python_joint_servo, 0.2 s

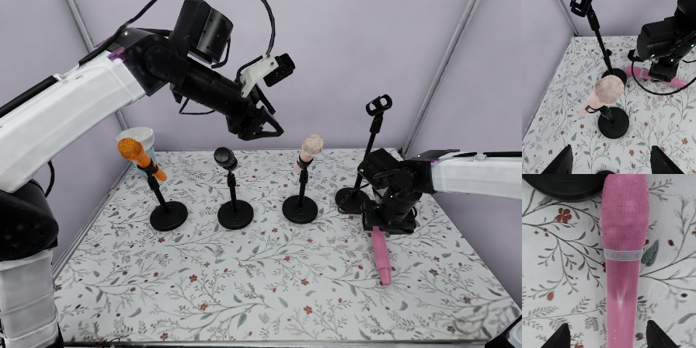R joints 28 93 62 -50 11 35, 289 -283 74, 23 -10 -97, -16 -98 7, 60. L joints -44 115 134 -57 20 28, 335 -3 361, 30 -76 -58, -95 -23 -20, 61. Camera -91 9 579, 77 2 -64, 2 -100 -1
right.servo_j([0.483, 1.626, 1.079, -0.869, 0.187, 0.618])
right.gripper.move(0.060)
left.servo_j([-0.759, 2.000, 2.337, -1.001, 0.350, 0.489])
left.gripper.move(0.061)

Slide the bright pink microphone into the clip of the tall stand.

right.servo_j([0.439, 1.594, 1.120, -0.931, 0.129, 0.590])
left.gripper.move(0.060)
